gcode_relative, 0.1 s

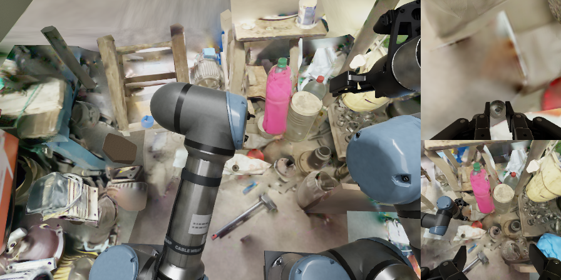R 372 -296 679, 46 -2 -89, -2 -100 1, 87. L 594 -64 49, 0 0 -100, -38 -93 0, 25. Camera 12 -8 1078, 50 5 -87, 5 -100 -3

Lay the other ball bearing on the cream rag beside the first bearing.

T2 G91 G1 X-15.9 Y-1.9 Z0.9 A0.0 B0.0 C4.9 S0.4
